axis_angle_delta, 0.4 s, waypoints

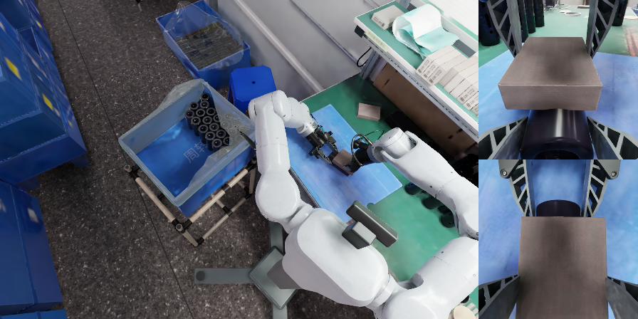R 416 131 72, -1 34 -94, 100 4 1, 62. L 408 185 31, 5 -91 -41, -100 -6 -1, 51. Camera -231 110 1055, 31 31 -90, 71 -71 0

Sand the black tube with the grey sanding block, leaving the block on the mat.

right position: -0.3 0.8 -0.1; rotation: 0.09 0.74 0.67 0.3; gripper: 2.1
left rotation: 0.95 -0.07 0.30 0.1; gripper: 1.1
